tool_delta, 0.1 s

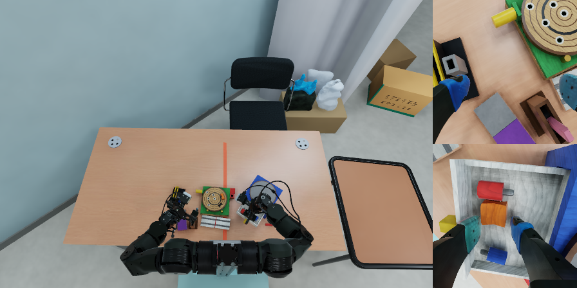R 159 1241 324, -21 98 -1, 52 12 85, 28. L -145 1221 359, 33 76 56, 86 0 -51, 88. Camera 1320, 0 86 51, 100 0 0

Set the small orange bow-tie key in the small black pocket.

R500500500500500500472 L500500500500500500500
